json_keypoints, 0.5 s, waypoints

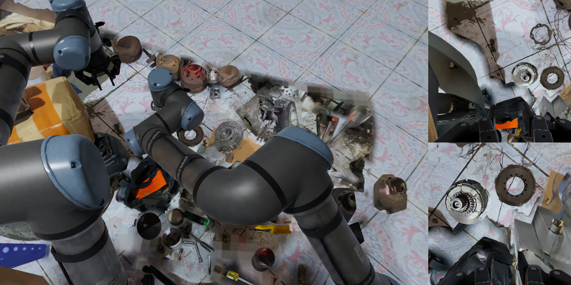R 647 161 217, 0 0 -100, 1 -100 0, 34. L 692 358 427, -1 -1 -100, 48 -88 0, 38. Camera 74 -32 1254, 46 3 -89, 7 -100 0
{"right": {"points": [647.1, 161.7, 336.6, 646.9, 188.5, 216.5, 647.5, 134.0, 216.7]}, "left": {"points": [693.4, 359.5, 546.6, 705.8, 332.8, 426.7, 677.6, 383.7, 426.5]}}

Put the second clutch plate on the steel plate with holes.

{"right": {"points": [493.2, 79.4, 434.2, 488.7, 106.0, 314.1, 498.1, 51.9, 314.3]}, "left": {"points": [693.6, 359.3, 546.4, 705.7, 332.9, 426.5, 677.7, 383.5, 426.4]}}
